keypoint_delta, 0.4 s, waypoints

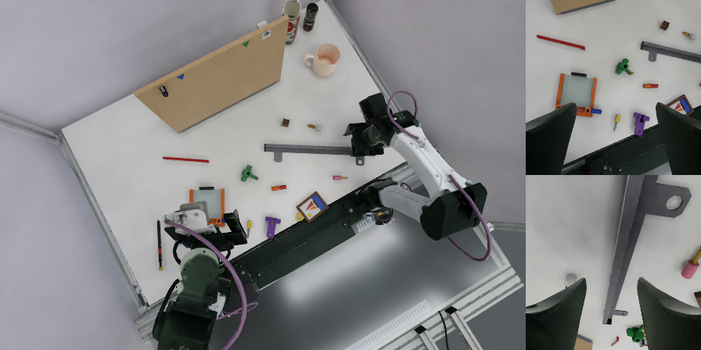R 301 890 218, 2 100 7, 9 6 -99, 55. L -104 613 -18, -3 55 83, 98 -15 14, 86. Camera 958, 1 99 12, 100 -1 0

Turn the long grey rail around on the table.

R509531500504506481486497489 L500500500
